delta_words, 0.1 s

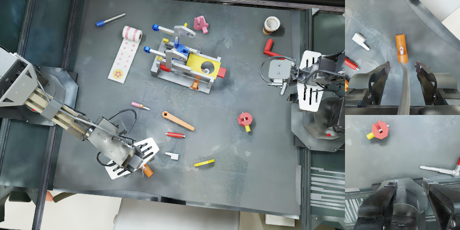R 336 727 203, -10 99 2, 18 0 98, 37. L -98 846 9, 2 100 -3, -84 0 -54, 44. Camera 919, 1 98 19, 100 -1 0

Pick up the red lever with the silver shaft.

R right 9 down 22 away 23 tipnear 1 cw 1 tipright 3 close 1 L left 9 up 7 away 11 tipaway 1 cw 6 close 6
